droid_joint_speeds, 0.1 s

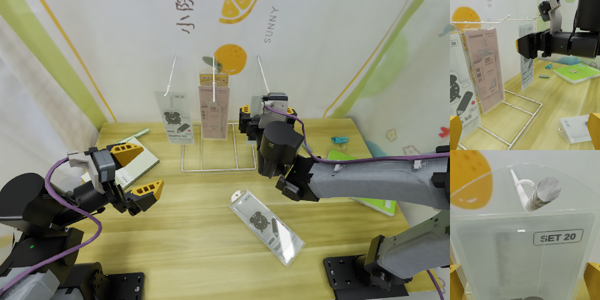R joints 50 97 47 47 57 0, 375 -95 230, 99 -12 -3, -12 -99 4, 84. L joints 0 35 11 24 58 0, 214 190 232, 53 -85 0, -85 -53 0, 92. Camera -13 54 620, 56 -7 -83, -7 -100 3

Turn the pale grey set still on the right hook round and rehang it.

[0.01, 0.00, -0.01, 0.01, 0.00, 0.00, 0.29, 0.00, 0.00, 0.00, 0.00, 0.00, 0.00, 0.00]
